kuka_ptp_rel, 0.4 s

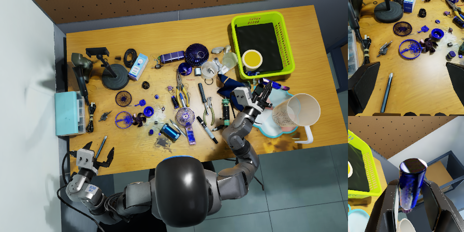R joints -22 -35 6 -42 -58 77 20, 300 -324 262, 79 -62 4, -34 -38 86, 25. L joints 15 40 73 -48 -11 75 -82, 164 278 171, 76 -32 -56, -36 -93 4, 82. Camera 120 17 941, 16 -2 -99, -13 -99 0

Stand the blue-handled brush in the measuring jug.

R: PTP_REL {A1 -5.46, A2 9.80, A3 -10.33, A4 5.17, A5 -3.52, A6 -0.70, A7 -3.64}
R: GRIP(0.0)
